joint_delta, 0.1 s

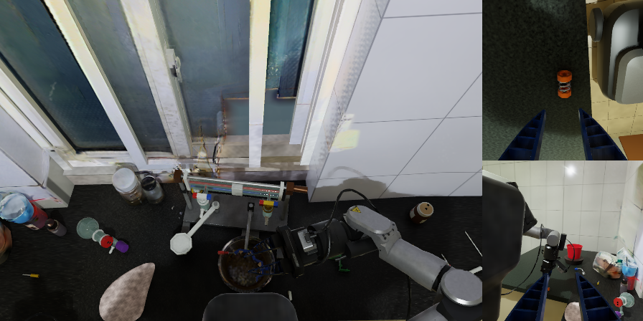R joints -57 -79 67 -109 -8 -66 -32, 242 -35 400, -30 94 15, 95 29 6, 30. L joints 60 47 39 -123 65 86 114, -19 503 71, -16 1 -99, -12 -99 1, 36. Camera 45 -24 1316, 45 1 -89, -1 -100 -2

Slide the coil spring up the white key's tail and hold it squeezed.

R500500500500500500500501 L493492478511482480511501
